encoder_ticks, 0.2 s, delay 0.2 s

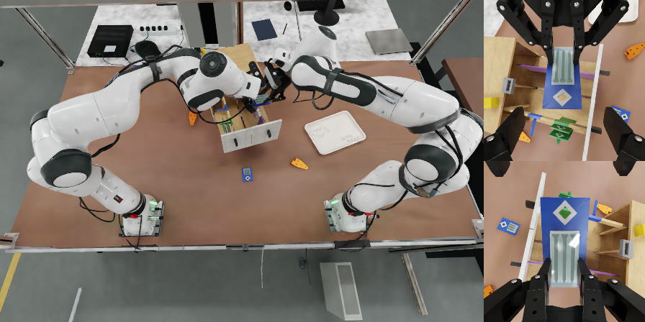R joints 37 -14 3 -122 28 126 -92, 382 -96 404, 2 49 -87, 87 42 26, 34. L joints -36 -6 -27 -108 13 128 -1, 331 -27 459, 40 -28 -87, -87 -42 -26, 88. Camera -274 -8 1192, 41 1 -91, -1 -100 -2
2470,1887,2081,662,2363,3477,1006,34,1639,1976,1742,819,2193,3505,2032,88

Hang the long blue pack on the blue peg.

2471,1881,2080,658,2355,3473,1007,0,1639,1976,1742,819,2193,3505,2032,88
